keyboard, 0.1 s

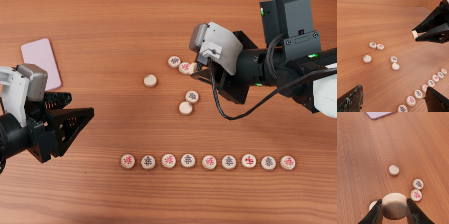R 52 565 361, -71 60 36, 31 -20 93, 23. L -145 517 265, 71 36 61, 71 -35 -62, 56. Camera 707, 0 90 44, 100 0 0

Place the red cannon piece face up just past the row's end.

R> r10 s12 i9 q5 j2 x23 L> d12 r6 s2 i4 e5 l2 z2
